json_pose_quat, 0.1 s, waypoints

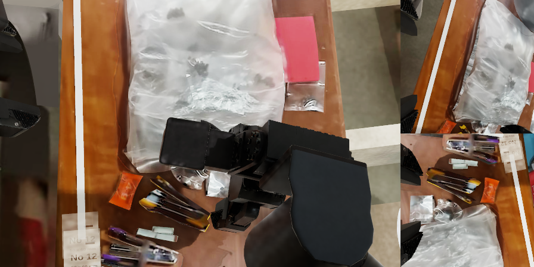R 365 -32 41, 5 29 -96, 100 -5 3, 56. L 463 227 91, 22 -47 -85, -91 -42 0, 82. Camera 187 -21 917, 27 3 -96, 11 -99 0
{"right": {"position": [0.365, -0.032, 0.041], "rotation": [0.088, -0.715, -0.684, -0.117], "gripper": 0.056}, "left": {"position": [0.463, 0.227, 0.091], "rotation": [0.147, 0.812, -0.517, 0.227], "gripper": 0.082}}

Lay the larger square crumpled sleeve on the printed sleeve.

{"right": {"position": [0.371, -0.040, 0.041], "rotation": [0.088, -0.703, -0.696, -0.119]}, "left": {"position": [0.462, 0.228, 0.091], "rotation": [0.147, 0.813, -0.514, 0.230]}}
